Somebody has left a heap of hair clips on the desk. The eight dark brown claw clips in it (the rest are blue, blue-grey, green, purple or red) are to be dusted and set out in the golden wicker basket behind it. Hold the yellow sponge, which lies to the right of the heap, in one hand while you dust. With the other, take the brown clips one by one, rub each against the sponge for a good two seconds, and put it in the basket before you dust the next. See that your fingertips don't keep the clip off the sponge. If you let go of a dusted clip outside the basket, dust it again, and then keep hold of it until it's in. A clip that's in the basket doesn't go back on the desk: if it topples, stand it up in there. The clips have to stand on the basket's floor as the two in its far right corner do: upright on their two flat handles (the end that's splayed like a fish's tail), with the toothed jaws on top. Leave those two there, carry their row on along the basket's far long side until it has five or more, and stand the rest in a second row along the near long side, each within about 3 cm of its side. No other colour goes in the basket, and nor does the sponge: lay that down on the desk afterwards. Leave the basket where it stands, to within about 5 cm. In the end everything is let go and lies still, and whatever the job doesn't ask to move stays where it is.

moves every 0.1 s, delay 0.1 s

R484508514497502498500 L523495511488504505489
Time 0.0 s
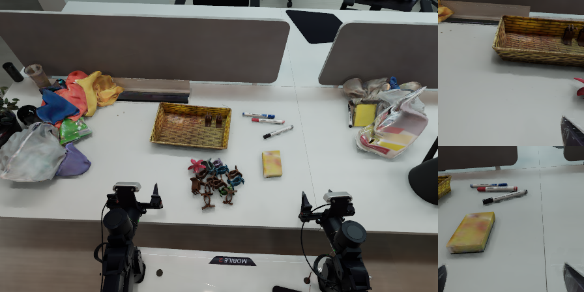C556 R579693339488520597599509511088 L436697346506524597600494496087

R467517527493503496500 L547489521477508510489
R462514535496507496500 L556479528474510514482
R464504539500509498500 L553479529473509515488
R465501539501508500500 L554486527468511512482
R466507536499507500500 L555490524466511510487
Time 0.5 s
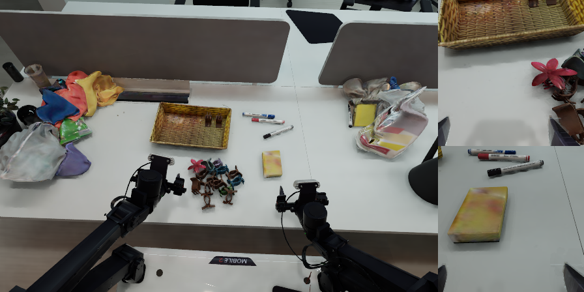C556 R562706353495537593600500506088 L463690357514565575596509474062

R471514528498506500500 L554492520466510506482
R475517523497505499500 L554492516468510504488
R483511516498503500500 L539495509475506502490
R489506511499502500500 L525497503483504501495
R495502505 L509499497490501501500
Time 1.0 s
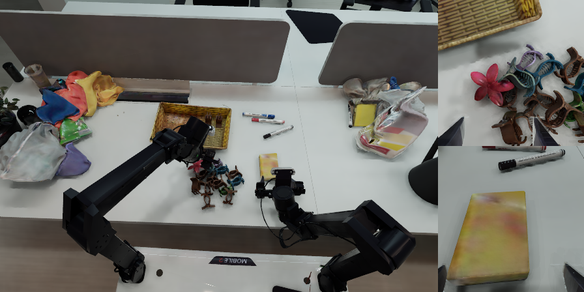C556 R552713363501543590600497501088 L485686366516590540592502460041

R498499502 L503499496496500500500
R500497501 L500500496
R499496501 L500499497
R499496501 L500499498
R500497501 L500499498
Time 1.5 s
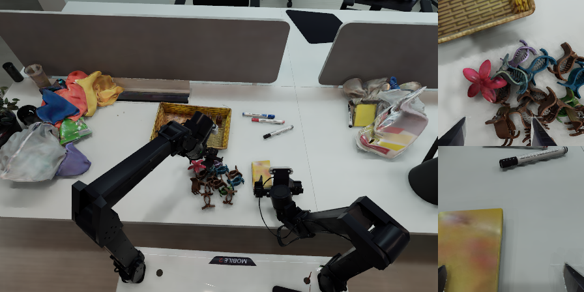C556 R551714364501543590600497500088 L486686366515592537592501460041

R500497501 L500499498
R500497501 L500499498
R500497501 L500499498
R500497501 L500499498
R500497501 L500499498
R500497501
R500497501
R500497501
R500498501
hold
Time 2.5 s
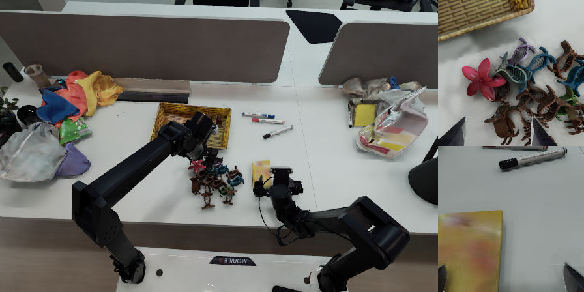C556 R551713364501543590600497500088 L486686365515592536592500460041

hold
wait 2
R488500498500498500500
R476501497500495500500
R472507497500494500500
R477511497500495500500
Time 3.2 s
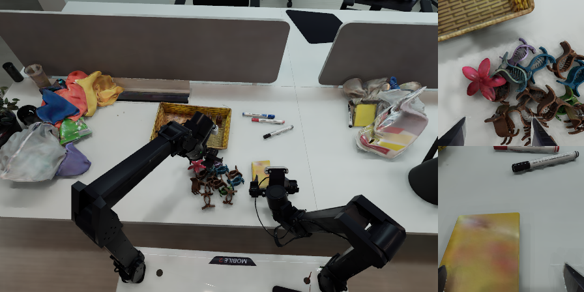C556 R546713364498542591600498504088 L486686365515592537592500460041

R487514500
R495516502
R499513502
R499508501
R499504500500499500491
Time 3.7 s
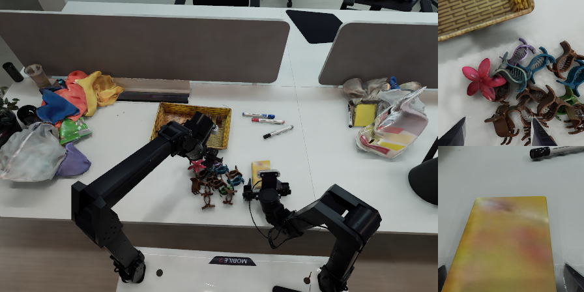C556 R541720364495542591600498506088 L486686365515592537592500460041

R500503499499499500491
R500502499499499500494
R500502499
R500502499
R500502499
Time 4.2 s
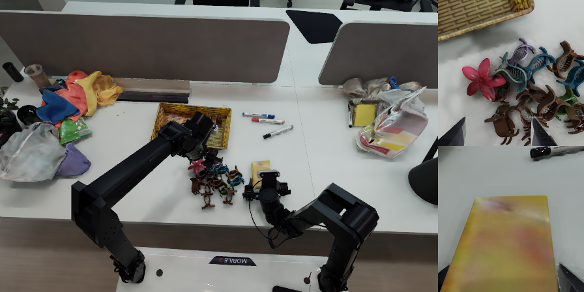C556 R541720364495542591600499506080 L486686365515592537592500460041

R500502498499499499460
R500502498499499499460
R499502498499499499460
R499502498499499499460
R500502498499499499460
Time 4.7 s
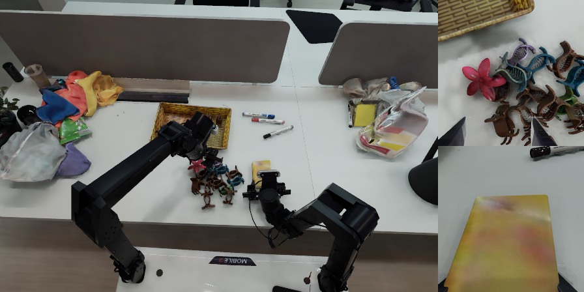C556 R541720364495542591600499506062 L486686365515592537592500460041

R500502498499500499460
R499502499
R500502499
R500501499
R500502498
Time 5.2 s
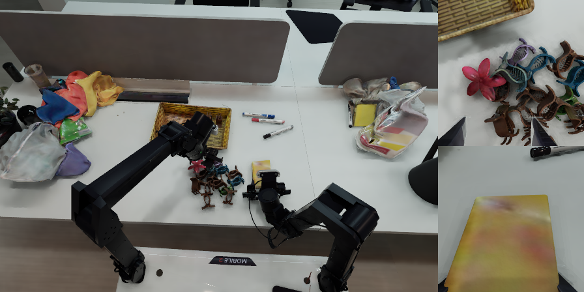C556 R541720364495542591600498506062 L486686365515592537592500460041

R500502498
R500501498
R500502498
R500502499
hold
R500502499
R500502499
R500502499
hold
R500485499 L497505497502518505500
R500469499500499499490 L495510493504536509500
R503467497500490493490 L493513492506548511500
R507477493498481486490 L494513493508551511500
R508491490497474482490 L495513493509552510500
R507498490498471481490 L496513492510553510500
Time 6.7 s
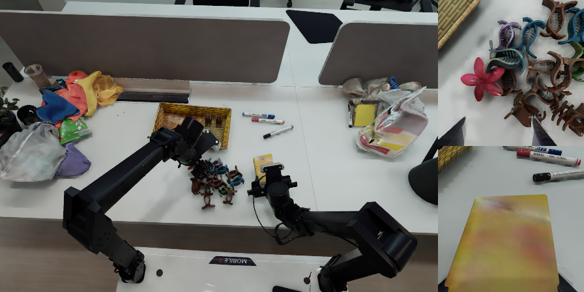C556 R543708363487543589598490519062 L482691362523592531555513418041

R505503489500468483490 L496513492512553508500
R505503489501467485490 L496513491513553507500
R504503488502466488490 L495512492514552506500
R503503488502465490490 L496512491515552505500
R503504487503465494490 L496513491516552504500
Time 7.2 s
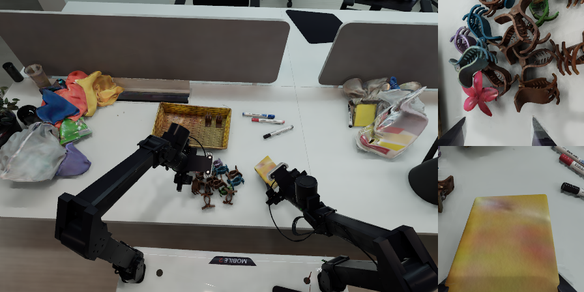C556 R548709359456552573572471564061 L478698357537590522473533410041

R503502486503465496490 L496513490517552503500
R503502485502465500490 L495513490519551502500
R504502484500466503490 L495513490520551501500
R505503482495468508490 L497512491520547500500
R506502481490471512490 L497511491518543499500
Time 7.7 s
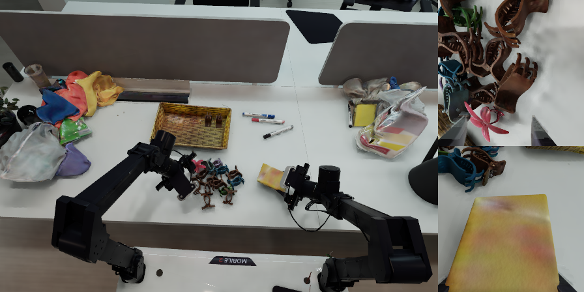C556 R553711356427551544534472590061 L475704353548587513421549464041

R506501480484478514490 L498509492515535499500
R506500479480483515490 L499508493513529498500
R504498482483489512490 L501506495507517498500
R502496485487493510490 L501503497502508498500
R499493491493496507490 L502502498500503499500
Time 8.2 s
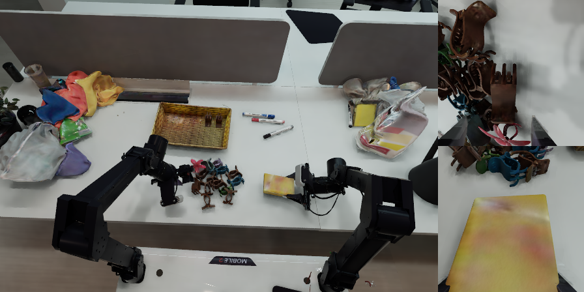C556 R556713350412546514515498599061 L473707351554584509416554503041

R498493494497499506490 L502502498
R497493497499500505490 L501501498
R497494498499501504490 L501501498
R497493498499500504490 L501502498
R497494498499500504490 L501502498
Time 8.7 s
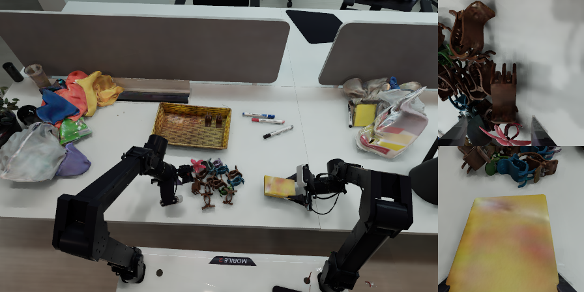C556 R556713349411545512513500599061 L473707351554584509416554503041

R497494498499500504490 L501502498
R497494498499501504490 L501502498
R497494498499501504490 L501502498
R497494498499500504490 L501501498
R497493498499500504490
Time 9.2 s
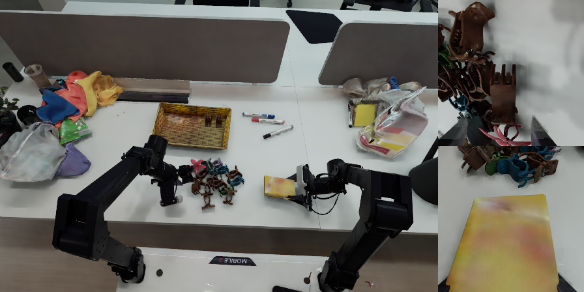C556 R556713349411545512513500599061 L473707351554584509416554503041

R497493498499500504490
R497494498498501504490
R497494498498501504490
R497494498499500504490 L508514500499500501500
R497494498499500504490 L516527501498499504500
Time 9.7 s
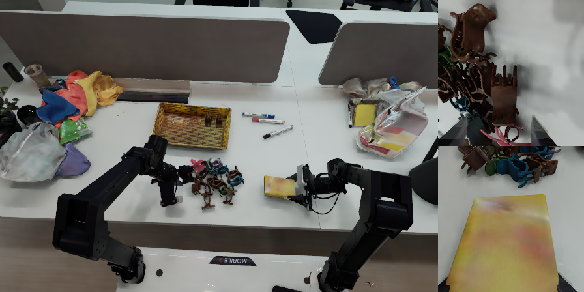C556 R556713349411545512514500599061 L474708350554584508416554503041

R497494498499500504490 L517530503499499504500
R497494498499500504490 L514525507501498502500
R497494498499500504490 L509517507
R497494498499501504490 L505510505
R497494498498501504490 L502504504
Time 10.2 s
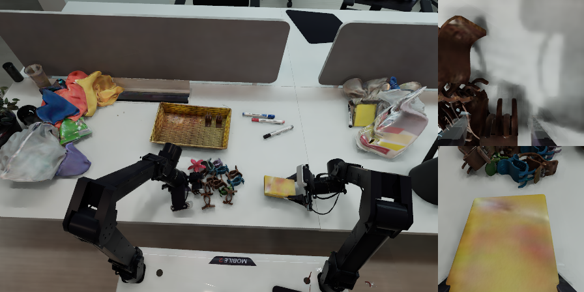C556 R556713349411545512513500599061 L480719350552585506415552503041

R497494498499500504490 L500502503
R497494498499500504490 L499501502500499501495
R497494498499500504490 L499501501500499501495
R497494498498501504490 L499501501501499501493
R497494498498501504490 L499500502501499501494
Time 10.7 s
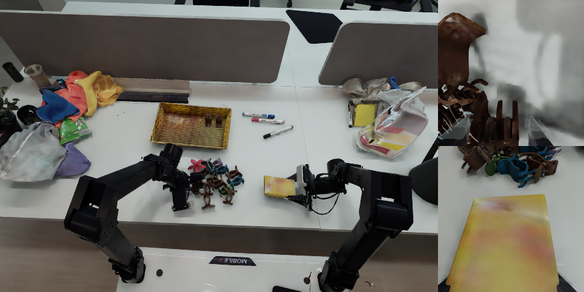C556 R556713349411545512513500599061 L481719351552585507415552503035

R497494498499500504490 L499500502
R497494498499500504490 L499500502
R497494498499500504490 L499500502
R497494498499500504490 L499500502
R497494498499500504490 L499500502
R497494498498501504490 L499500502500499501495
R497494498498501504490 L499499502500499501495
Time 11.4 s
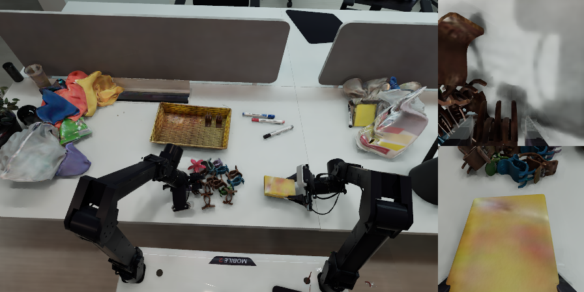C556 R556713349411545512513500599061 L481720351552585507414551503029

R497494498499500504490 L500499501500499500493
R497494498499500504490 L500500500500499500493
R497494498499500504490 L500500500500500500493
R497494498499501504490 L500500500500500500495
R497494498499501504490 L499500500500500500495
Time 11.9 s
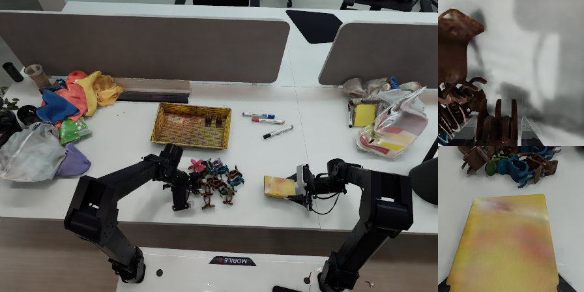C556 R556713349411545512513500599061 L481719351551585507414551502025

R497494498499500504490 L499500500500500500506
R497493499499500504490
R497493498498500504490 L500489500
R497494498498500504490 L500478499
R497495498498500504490 L500466500
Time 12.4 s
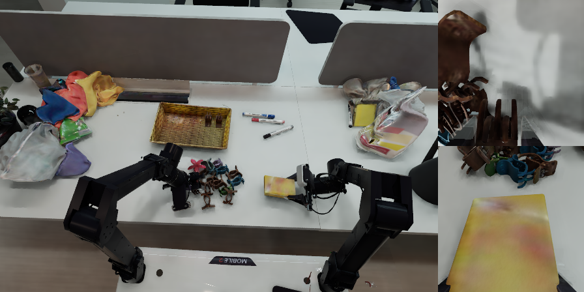C556 R557713349411545512513500599061 L481716351551585508414551502025

R497495498499500504490 L500461499
R497495498499501504490 L500469498
R497494498499501504490 L499478497
R497494498499500504490 L499489497
R497493498499500504490 L500495499
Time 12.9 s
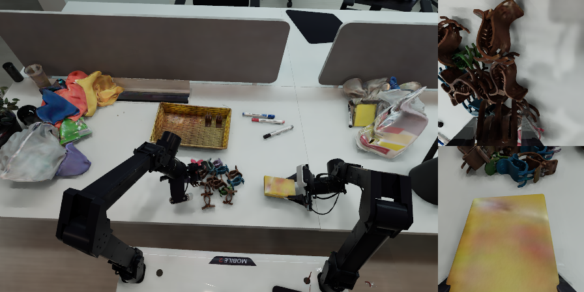C556 R557713349411545512513500599061 L481704352551585507414551502025

R497494498499500504490
R497494498498501504490
R497494498498501504490
R497494498499500504490
R497494498499500504490
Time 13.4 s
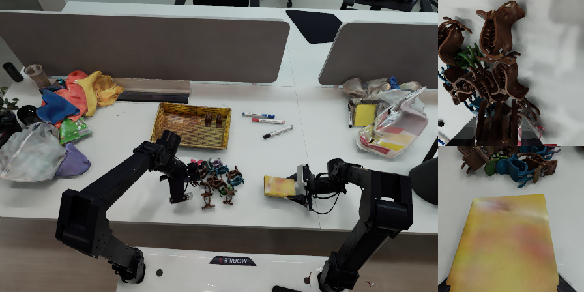C556 R557713349411545512514500599061 L481703351551585507414551502025

R497494498499500504490
R497494498499500504490
R497494498499500504490
R497494498499501504490
R497494498498501504490
R497494498499500504490
R497494498499500504490
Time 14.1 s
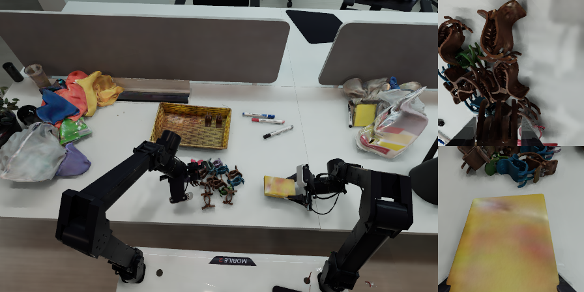C556 R557713349411545512513500599061 L481703352551585507414551502025

R497494498499500504490
R497494498498501504490 L513488500489488493500
R497494498498501504490 L527476500478476485500
R497494498499500504490 L538473499469471480500
R497494498499500504490 L540478497465471479500
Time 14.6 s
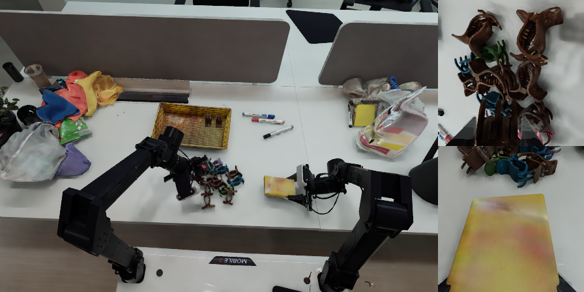C556 R557713349411545512514500599061 L487698352559581504421558479025

R497494498499500504490 L544486497462474479500
R497494498499500504490 L547490499462476478500
R497494498499500504490 L552493501461480478500
R497494498498501504490 L554494501460483478500
R497494498498502505490 L558495501460489477500
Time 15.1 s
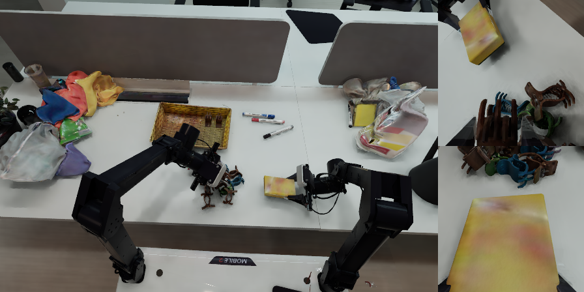C556 R557713349411545512513500599061 L511694351582556487459541418025

R497494498499503505490 L562493501461493476500
R497492498499503505490 L566492501467499474500
R497491499500504505490 L568491501472503473500
R497492498499503505490 L564492502478505475500
R498493499499502505490 L559493501482505478500
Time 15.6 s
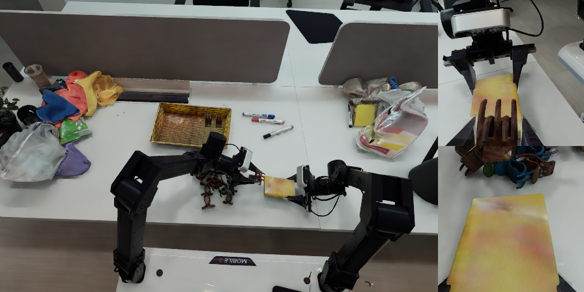C556 R556713349411544515517500599061 L538695350594518472471507405025

R498493499499501505490 L535496502491503486500
R497494498499500504490 L513500501497501492500
R497494498499500504490 L500499503500500496500
R497494498499500504490 L499499503
R497494498499500504490 L499498502
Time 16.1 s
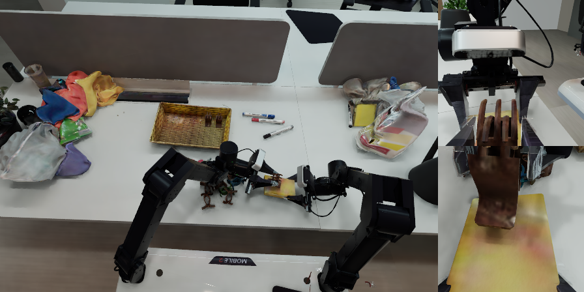C556 R556713349411544516517500598061 L550697350595500468468498405025

R497494498499500504490 L500497501
R497494498499500504490 L500498501
R498495498499500503490 L499498501
R499497499 L499498501
L500498501
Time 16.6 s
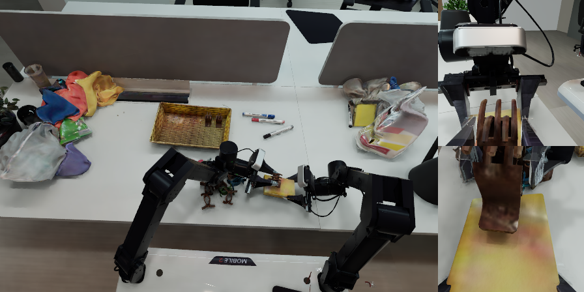C556 R556712349410541516518501598061 L550696350595500467467498405025

L500498502
L500498502
L499498501
hold
hold
hold
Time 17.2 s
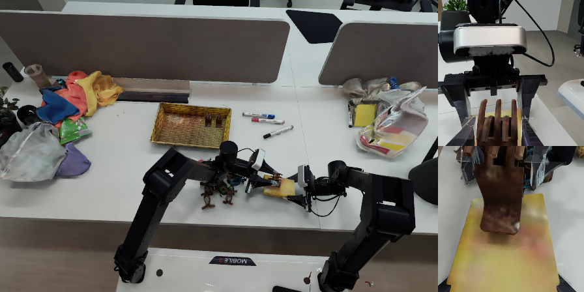C556 R556711349410541515517501598060 L550696350595500467467498405025

L500506501501499498500
L500514500500499498500
L500514500
L500508501
L500502502
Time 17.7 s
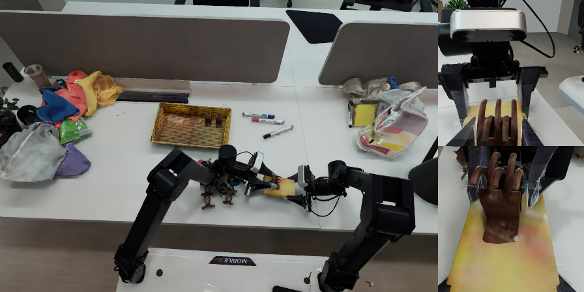C556 R556711349410541515517501598060 L550700349595498468468498405025

L500501501
L500500501500499500522
L500500502500499500522
L500500502500499500514
L500500501
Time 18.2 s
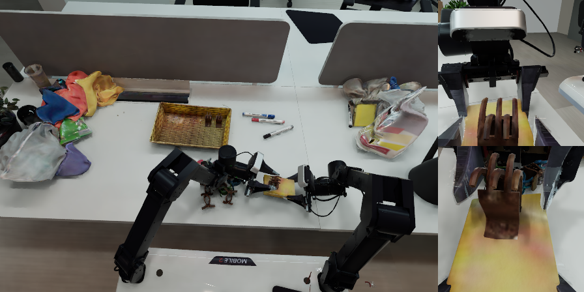C556 R556711349410541515517501598060 L550700349595498468468498405046

L500500501
L500500502
L501500502
L496494503494499508500
L492488504489498516500
L491487504486497525500
L492494504486496531500
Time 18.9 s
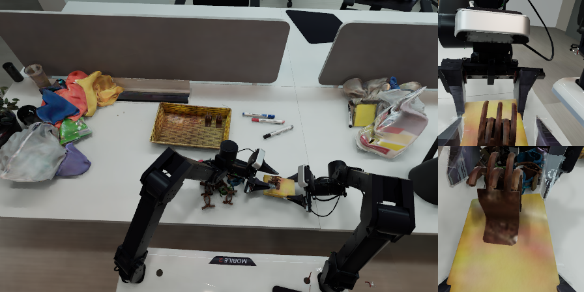C556 R556711349410541515517501598061 L548696351594510468470483406046

L492502501494496535500
L490504498502497536500
L490503496513502534500
L489502497519506531500
L489503497521511526500
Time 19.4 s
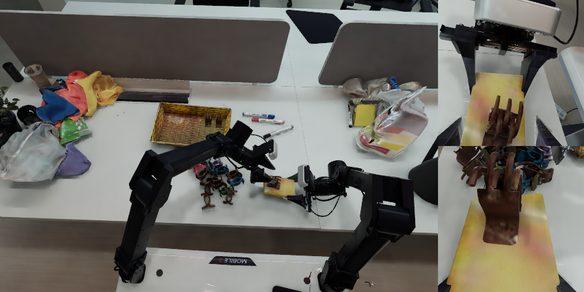C556 R556711349410541515517501598061 L546693352578557475483481403046

L488506497521514524500
L490506497516512518500
L492503497511510512500
L495503498505505506500
L496503499502503503500
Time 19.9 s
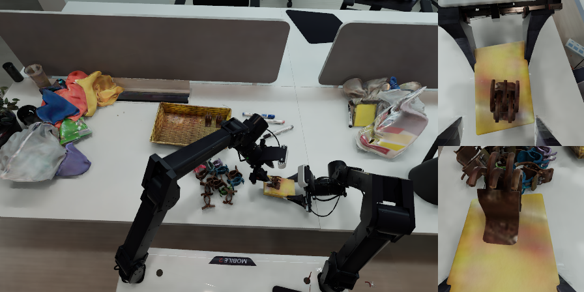C556 R556711349410541515517501598061 L543694352559578480471498404046

L498502499
hold
hold
hold
L507509497501501501500
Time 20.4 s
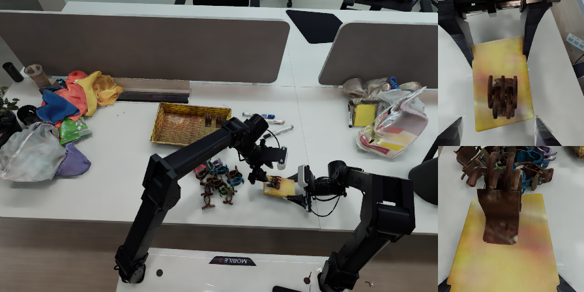C556 R556711349410541515518501598060 L543694352559579480469498405046

L514517495502501502500
L517520494
L515518495
L510511499
L507508500
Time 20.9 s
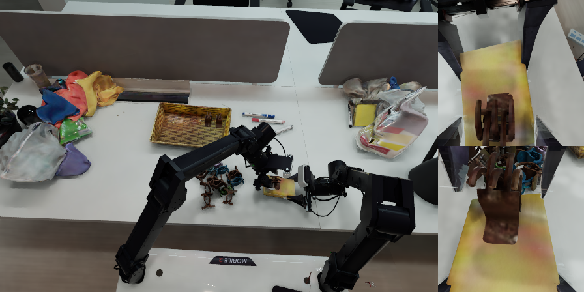C556 R556711349410541515518501598060 L548701350557580480467500405046

L503504500500499500494
L501502500500499500494
L501501500500500500488
L501500500500500500491
L501500500500500500495
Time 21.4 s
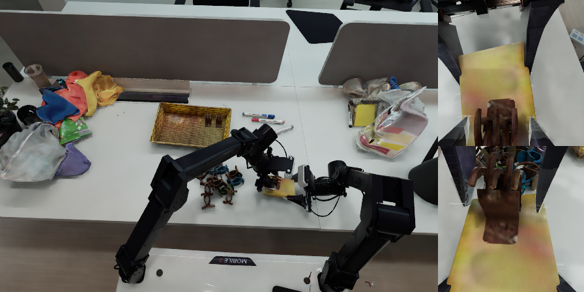C556 R556711349410541516518501598060 L549703350557580481468500405033

hold
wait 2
L500500499500499500494
L500500499500499500494
L500500499500500500488
L501498500500500499488
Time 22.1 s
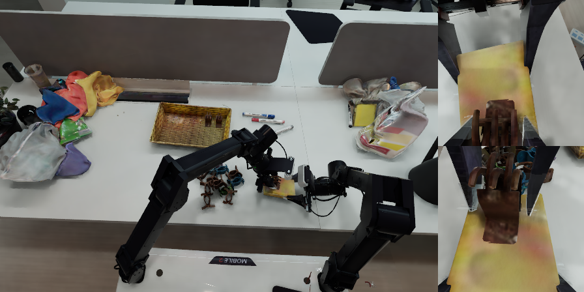C556 R556711349410541516518501598060 L549703349556580481468499405026

L500497500500500499488
L500497500500500499494
L501497500500500499494
L501497500500500499494
L500497500500500499504
